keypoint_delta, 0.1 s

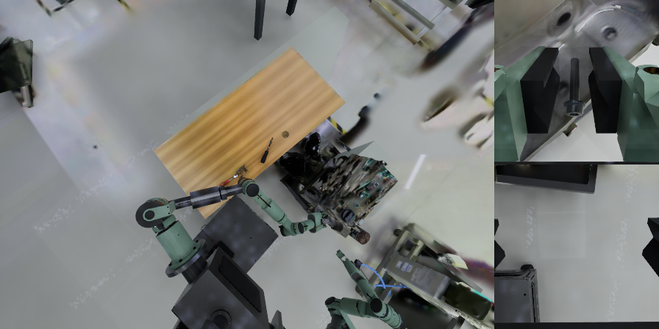R 563 1052 -393, 17 97 19, 72 1 -69, 75. L 483 1087 -183, 71 71 2, 4 -1 -100, 18. Camera 1191, 0 99 14, 100 0 0

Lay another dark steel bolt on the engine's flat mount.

L490483498500501496499501505
